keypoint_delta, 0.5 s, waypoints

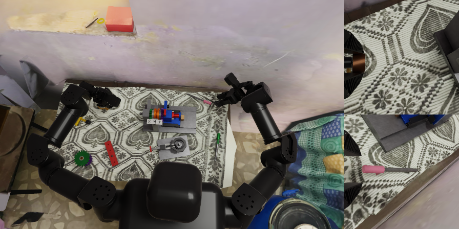R 271 1151 468, -56 82 10, 52 25 82, 41. L -322 1145 453, 18 97 13, -41 20 -89, 30. Camera 1243, 1 95 32, 100 -1 0

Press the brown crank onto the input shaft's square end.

R500500500502501504497499496 L576514481579468461543492413
